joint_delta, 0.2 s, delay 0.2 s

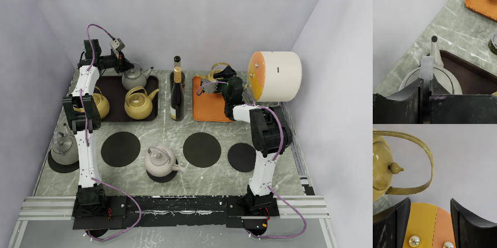R joints 12 116 65 44 0 -91, 573 -224 175, 98 19 -11, 11 3 99, 50. L joints 5 149 139 -24 60 28, 634 231 151, 50 -82 -28, -85 -53 3, 5. Camera -171 -6 925, 52 -3 -85, -1 -100 3

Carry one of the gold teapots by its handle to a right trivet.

R500500500500500500501 L497447499480475468495
